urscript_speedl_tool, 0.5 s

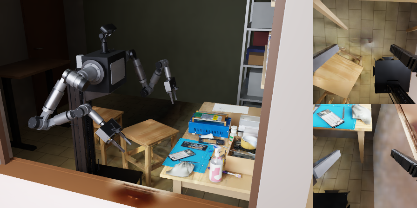R -167 786 1460, 72 65 -25, -29 -4 -96, 92. L 143 775 2207, 24 97 -10, -32 -1 -95, 92. Base. Head 0 41. Camera 899, 0 34 94, 100 0 0

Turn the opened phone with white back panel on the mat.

speedl(in_tool([0.000, 0.000, 0.000, 0.00, 0.00, 0.00]), a=5) # right
rq_move(0) # right
speedl(in_tool([0.000, 0.000, 0.000, 0.00, 0.00, 0.00]), a=5) # left
rq_move(0) # left
set_base([0.018, -0.003, 0.102])
set_head([0.00, 0.00])
